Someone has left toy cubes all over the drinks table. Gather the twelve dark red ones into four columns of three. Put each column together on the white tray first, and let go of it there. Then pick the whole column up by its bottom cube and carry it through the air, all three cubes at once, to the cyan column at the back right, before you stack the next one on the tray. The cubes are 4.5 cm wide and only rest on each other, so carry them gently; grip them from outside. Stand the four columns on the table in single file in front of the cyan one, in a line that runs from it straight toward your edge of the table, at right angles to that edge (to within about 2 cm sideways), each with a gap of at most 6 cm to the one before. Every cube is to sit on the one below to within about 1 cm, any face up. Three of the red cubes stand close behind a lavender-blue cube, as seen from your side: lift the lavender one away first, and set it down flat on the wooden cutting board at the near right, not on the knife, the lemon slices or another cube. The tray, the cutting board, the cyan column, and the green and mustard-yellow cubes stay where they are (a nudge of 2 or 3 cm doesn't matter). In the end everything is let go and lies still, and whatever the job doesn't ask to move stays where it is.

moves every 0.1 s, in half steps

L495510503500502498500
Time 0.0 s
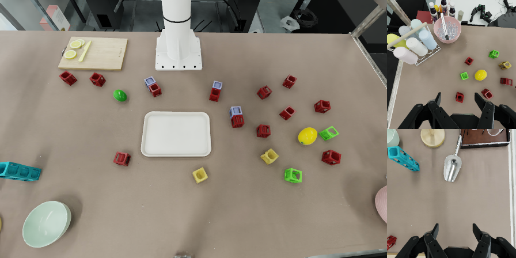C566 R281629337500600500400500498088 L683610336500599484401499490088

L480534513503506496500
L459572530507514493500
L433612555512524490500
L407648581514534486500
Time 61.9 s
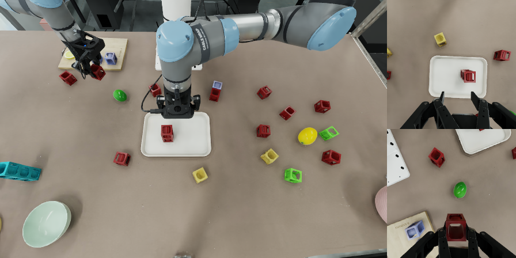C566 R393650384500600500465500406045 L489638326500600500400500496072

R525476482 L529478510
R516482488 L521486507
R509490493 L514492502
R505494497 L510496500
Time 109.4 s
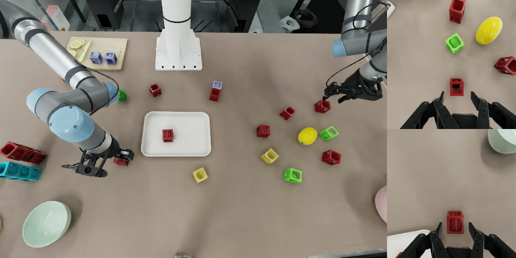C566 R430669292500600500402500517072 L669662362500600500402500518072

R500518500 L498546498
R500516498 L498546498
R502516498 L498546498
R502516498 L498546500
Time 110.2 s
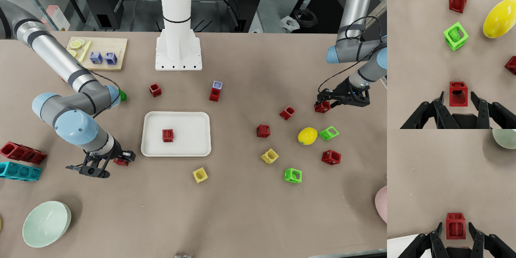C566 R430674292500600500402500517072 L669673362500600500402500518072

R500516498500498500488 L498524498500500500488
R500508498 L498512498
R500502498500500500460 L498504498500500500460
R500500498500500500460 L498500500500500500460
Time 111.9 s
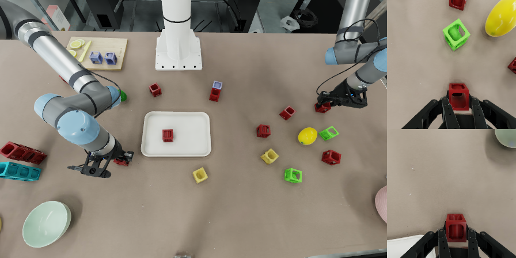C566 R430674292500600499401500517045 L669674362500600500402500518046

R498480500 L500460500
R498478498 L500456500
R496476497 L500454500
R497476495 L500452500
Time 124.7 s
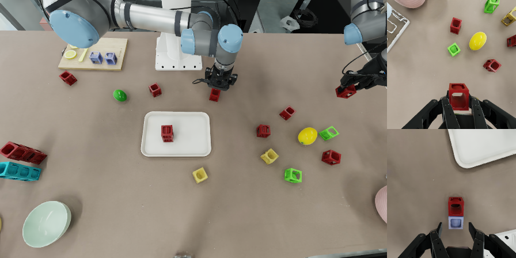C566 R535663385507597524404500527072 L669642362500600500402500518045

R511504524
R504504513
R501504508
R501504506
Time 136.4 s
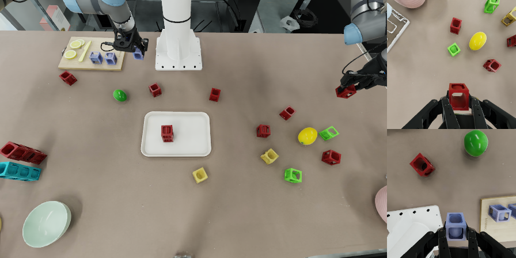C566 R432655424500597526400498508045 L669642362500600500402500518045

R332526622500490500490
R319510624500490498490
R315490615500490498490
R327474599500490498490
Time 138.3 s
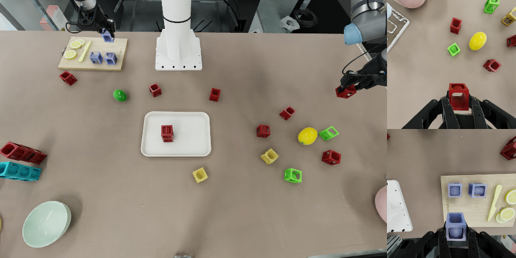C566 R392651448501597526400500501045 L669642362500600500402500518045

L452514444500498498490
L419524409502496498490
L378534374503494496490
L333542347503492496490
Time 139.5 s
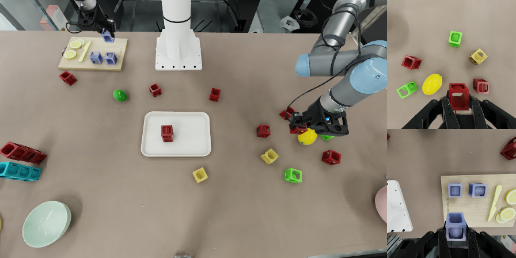C566 R392651448501597526400500501045 L607652320504600501400503509045

L295506449500494500490
L231500449500492500490
L291498466500494500490
L229490471500492500490
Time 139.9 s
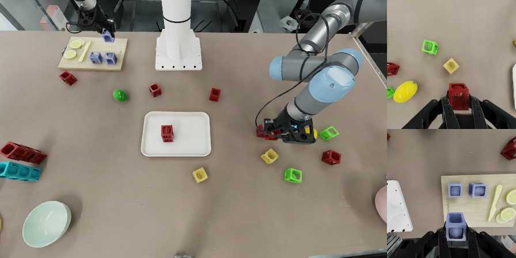C566 R392651448501597526400500501045 L579652314504600501400504506045

L290490482500494500490
L232478494498490502490
L294480499498492502490
L243468512500490502490
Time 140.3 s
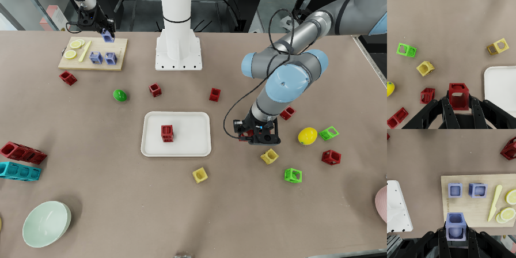C566 R392651448501597526400500501045 L551650312503600501400503503045

L208452529499490504490
L261460526500492502490
L243446540499492504490
L250440551499492504490
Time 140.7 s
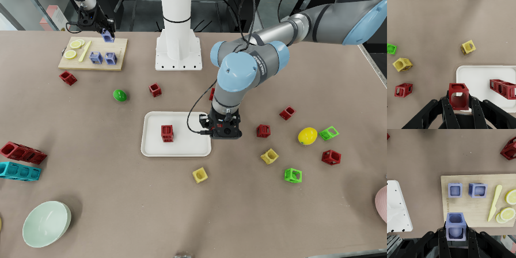C566 R392651448501597526400500501045 L520645315502600501400502499045

L305452543499494504490
L315448547499494504490
L341452545500494502490
L375460538
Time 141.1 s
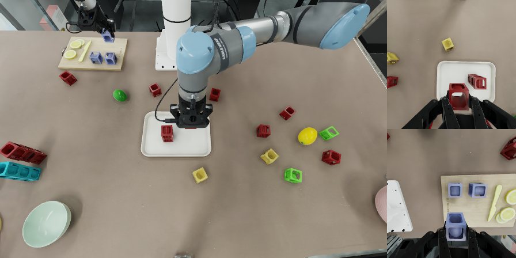C566 R392651448501597526400500501045 L497639320500600500400501497045

L411470529
L447482518
L470490512
L485496506
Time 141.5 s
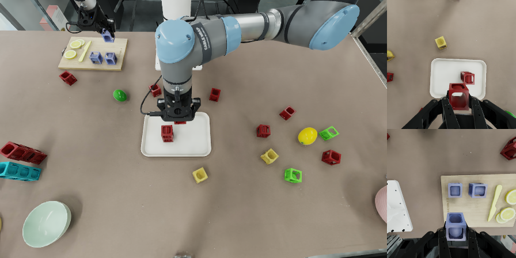C566 R392651448501597526400500501045 L489636323500600500400500496045

L491498503
L495500503
hold
hold
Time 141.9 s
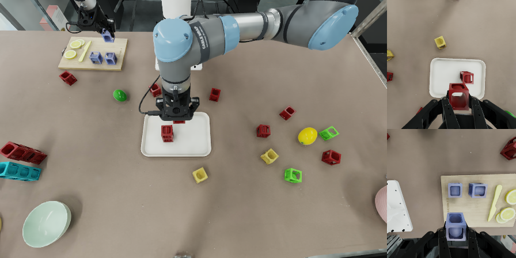C566 R392651448501597526400500501045 L488636323501600500400501495045

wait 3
R500510498 L493508495
R500518498 L485514492
R500528498 L477522488
R502534500 L472526488
R502536500 L470528487
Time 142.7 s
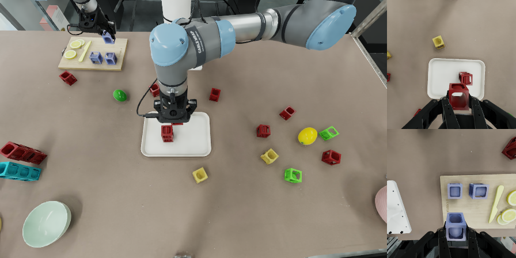C566 R392654448500597526400500501045 L486638322501600501400501495045

R502538500 L468528487
R502538500 L468530487
R502538500 L468530487
R502540500 L468530487
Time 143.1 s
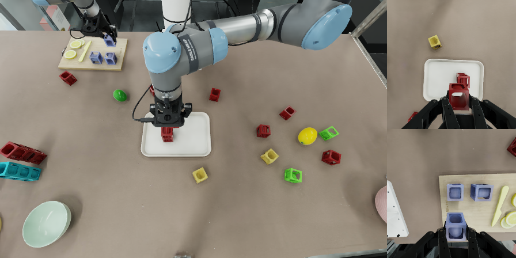C566 R392658448500597526400500501045 L482642321501600501400501495045

R502540500 L466530487
R502540500 L466530487
R502538500 L466530487
R502538498 L468530487
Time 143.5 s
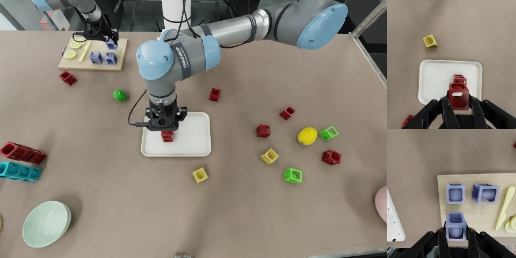C566 R392663448500597526400500501045 L478645319501600501400501495045

R502538498 L470530487
R502536498 L477530490
R502534500 L485528494
R502528500 L491524495
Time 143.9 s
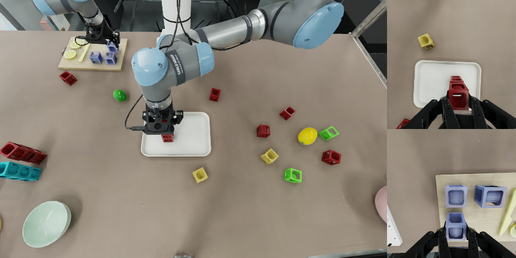C566 R392667448500597526400500501045 L475649318501600501400501495045

R502522500 L494520497
R502516500 L496514497
R502512500 L498510498
R502508500500500500516 L498506500500500502516
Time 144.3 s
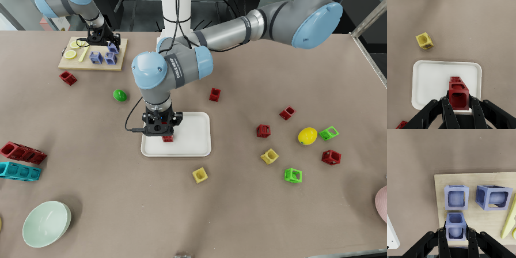C566 R392669448500597526400500501045 L474651318501600501400501495045

R502504498500500500516 L500504500500500502516
R502502498500500500516 L500502500500500502516
R500502498500500500516 L502502500500500500516
R500502500500500500515 L502502500500500500516
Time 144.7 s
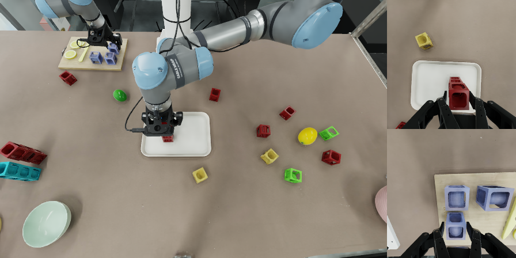C566 R392670448500597526400500501061 L474651318500600500400500495060

hold
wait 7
R500488500 L500492500
R500476500 L500484500
R500466500500500500510 L500476500500500500511
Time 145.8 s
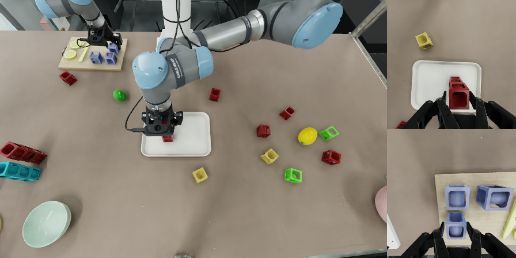C566 R392669448500597526400500501061 L474651318500600500400500495061

R498458500500500500510 L500470500500500500511
R498454500500500500510 L500466498500500500511
R498452498500500500510 L501464496500500500511
R498452498 L501462496500500500505
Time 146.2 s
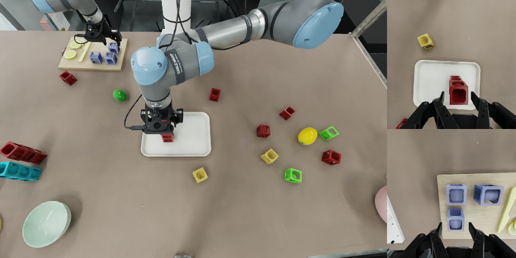C566 R392664448501597526400500501072 L475648318500600501400500496072

R498452498 L499460496
R503456492 L499460496
R508458487 L499460496
R513462480 L501462496
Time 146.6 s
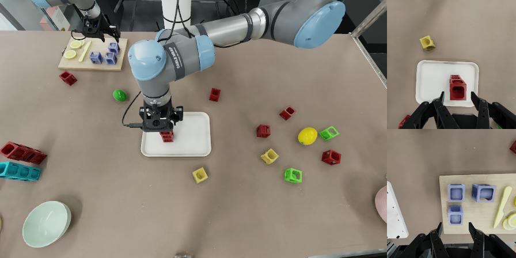C566 R393659448501597526400500501072 L475644318500600501400500496072

R516464476 L505462497
R516464472 L510466498
R518464472 L514468500
R520464473 L520470501
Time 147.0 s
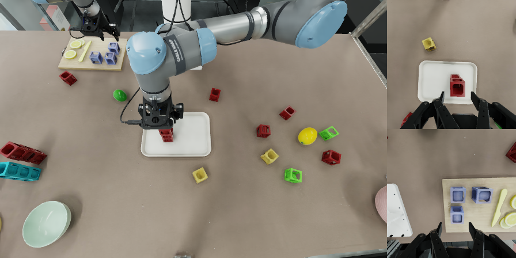C566 R394655445500597526400500501072 L475639318500600501400500496072

R521464471 L526474502
R521464471 L526474502
R521464471 L526474502
R521464471 L526476502
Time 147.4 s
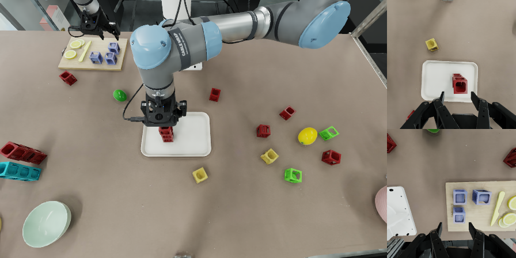C566 R397651441500597526400500501072 L478636319500600501400500496072

R520464473 L528476502
R520464473 L528476502
R520464473 L528474502
R520464473 L528474502
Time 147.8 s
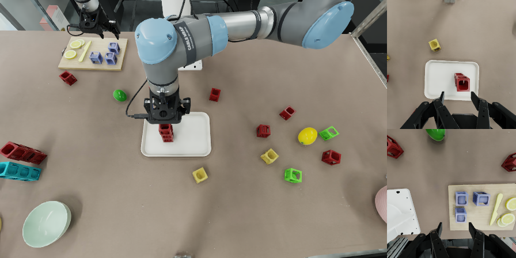C566 R399647438500597526400500501072 L481634320500600501400500496072

R521464471 L526474502
R521464471 L526476502
R521464471 L526476502
R521464471 L528476502
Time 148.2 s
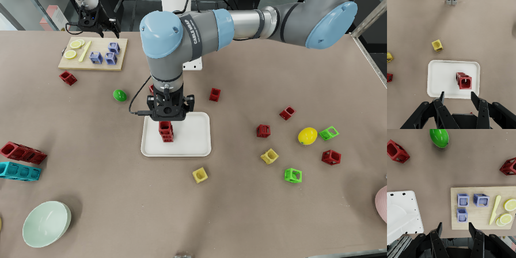C566 R401643435500597526400500501072 L483631320500600501400500496072

R520464473 L528474502
R515472478 L522480501
R510480485 L516486500
R507488491 L510492500
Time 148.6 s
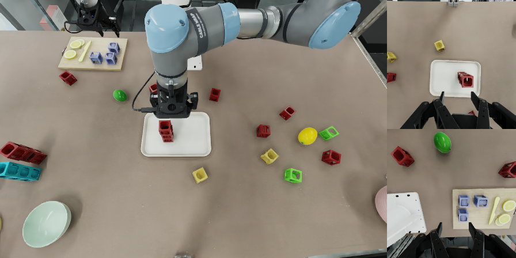C566 R403639432500597526400500501072 L486628321500600501400500496072

R505492495 L507496497
R503496496 L505498497
R502496498
hold
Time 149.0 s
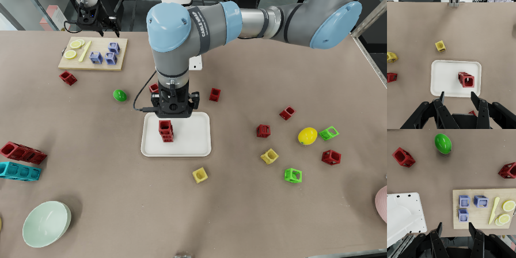C566 R404639432500597526400500501072 L487628321500600501400500496072

hold
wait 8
L506504499500498500500
L533522497500494500500
L576548491500488500500
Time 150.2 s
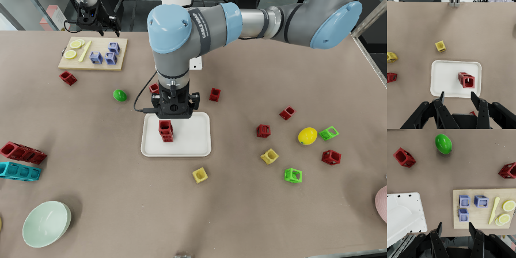C566 R404638432501597526400500501072 L488629320500600501400500495072

L634580486500482500500
L690604484500474500500
L744624489500468500500
L703598494500472500500
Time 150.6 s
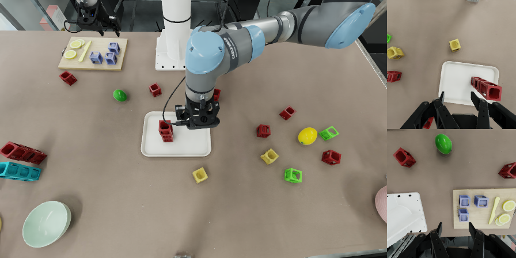C566 R404638432501597526400500501072 L507641319500600501401500485072

L738602506500468500500
L770600521500464500500
L722578520500470500500
L760578535500466500500
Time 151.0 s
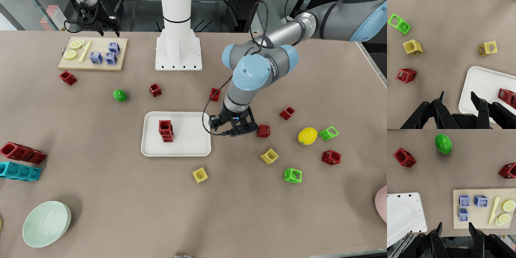C566 R404639432501597526400500501072 L536653320500600501404500472072

L693554531500476500500
L733552550500470500500
L764548571500464500500
L719536562498470500500
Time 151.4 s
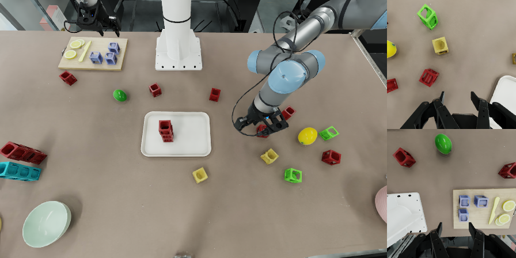C566 R404639432501597526400500501072 L563660325500600501408500461072

L743528581498466500500
L748516596498464500500
L696508580500472500500
L700500593500470500500
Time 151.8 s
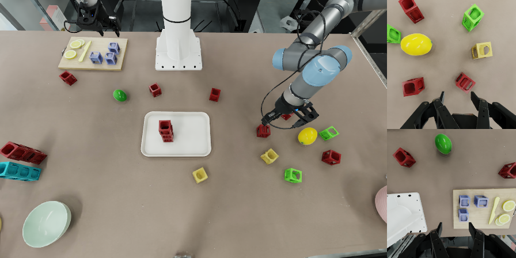C566 R404639432501597526400500501072 L591663335500600500414500448072

L691492600500472500500
L683486603500472500500
L661482597500474500500
L622484577500480500500
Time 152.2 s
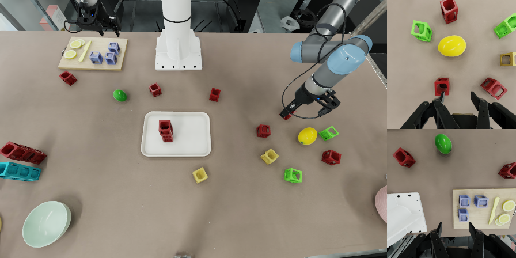C566 R404639432500597526400500501072 L613662346500600500421500439072

L579486552500486500500
L546490531500492500500
L524494516
L511496508
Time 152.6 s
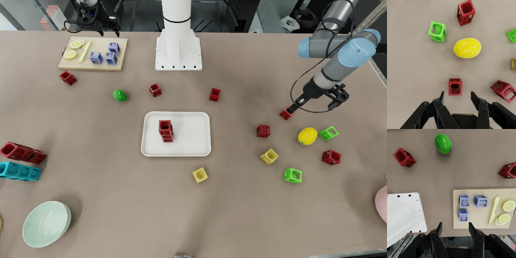C566 R404639432500597526400500501072 L620661351500600500423500436072

L506498503
L504498503
hold
hold
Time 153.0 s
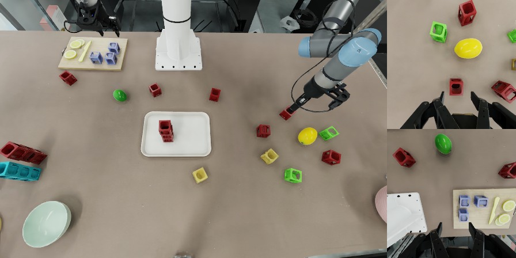C566 R404639432500597526400500501072 L621660352500600500424500435072

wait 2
R508510489496500499500
R528534462486498498500
R559568416473498494500
R600600361457496491500
R641622303441496489500
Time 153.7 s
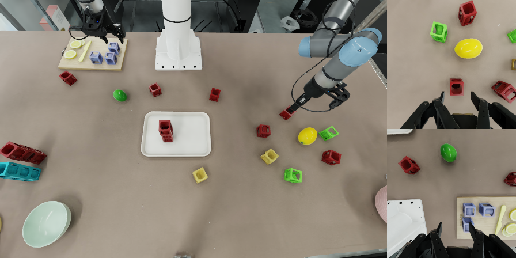C566 R410646423502599516400502500072 L621660352500600500424500435072

R621598330451496492500
R649594290440496493500
R613562341456498495500
R644554295444498498500
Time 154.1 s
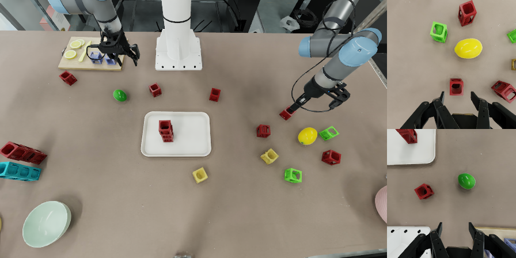C566 R426658401505600494400505498072 L621660352500600500424500435072

R671536255436498498500
R643524293445498500500
R661500264439498501500
R619492326455498501500
